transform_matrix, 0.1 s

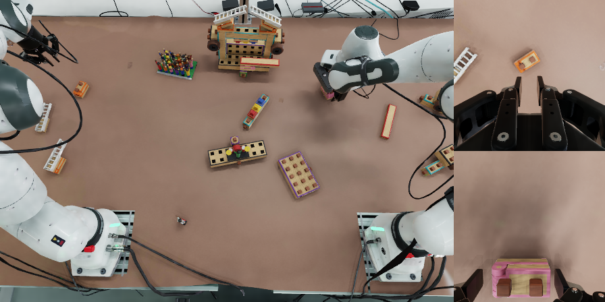R 578 -365 13, 0 0 -100, 93 37 0, 88. L 583 708 210, 8 1 -100, 64 -77 5, 23. Camera -49 58 1044, 33 1 -95, 1 -100 -1
right matrix: -0.372 0.928 0.000 0.578 0.928 0.372 0.000 -0.365 0.000 0.000 -1.000 0.013; gripper: 0.088
left matrix: 0.763 0.642 0.078 0.583 0.644 -0.765 0.005 0.708 0.063 0.046 -0.997 0.210; gripper: 0.023

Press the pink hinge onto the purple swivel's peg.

right matrix: -0.371 0.929 -0.001 0.579 0.929 0.371 -0.001 -0.365 0.000 -0.001 -1.000 0.015; gripper: 0.087
left matrix: 0.763 0.642 0.078 0.583 0.644 -0.765 0.005 0.708 0.063 0.047 -0.997 0.210
